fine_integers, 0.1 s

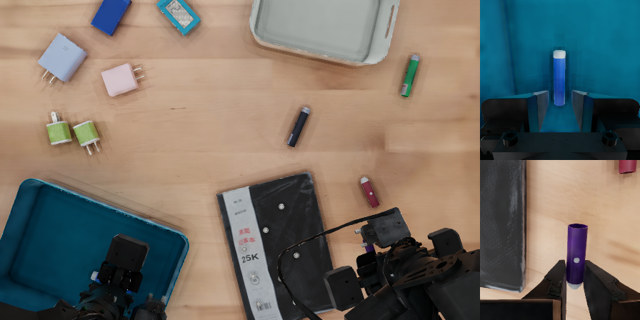R -178 -203 57, -7 12 -99, 30 -94 -14, 13. L -220 169 26, 0 -2 -100, 93 -36 1, 26. Camera 4 -3 858, -4 -1 -100, -1 -100 1
-17775,-20261,5664,-29707,-4712,758,1278,-22020,16929,2573,25737,17756,-124,2580

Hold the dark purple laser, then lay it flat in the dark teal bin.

-16949,-18568,6876,-28367,-6145,833,0,-21291,16733,5811,25725,17758,-142,2766
